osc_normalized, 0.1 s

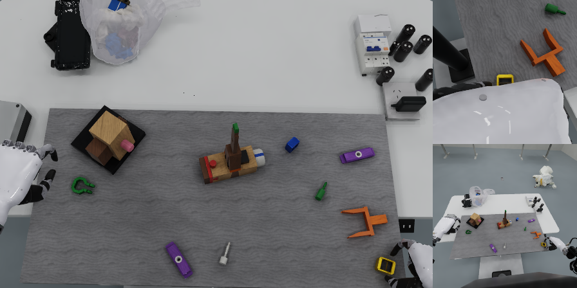R 249 -347 62, 21 61 -77, 95 -32 0, 40, tips -57 108 187, -62 172 204, -63 120 151, -83 124 141, -103 129 132. L 401 312 198, 40 -49 -77, 82 -18 54, 16, tips 37 118 187, 39 172 198, 43 127 147, 64 131 139, 85 135 132. Camera 150 3 977, 36 1 -93, 2 -100 0

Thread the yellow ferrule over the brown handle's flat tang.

[-0.001, 0.002, -0.020, 0.000, 0.000, 0.000, 0.16, 0.000, 0.000, 0.000, 0.000, 0.000, 0.000, 0.000, 0.000, 0.000, 0.000, 0.000, 0.000, 0.000, 0.000, 0.000, 0.000, 0.000, 0.000, 0.000, 0.000, 0.000, 0.56, 0.000, 0.000, 0.000, 0.000, 0.000, 0.000, 0.000, 0.000, 0.000, 0.000, 0.000, 0.000, 0.000, 0.000, 0.000]
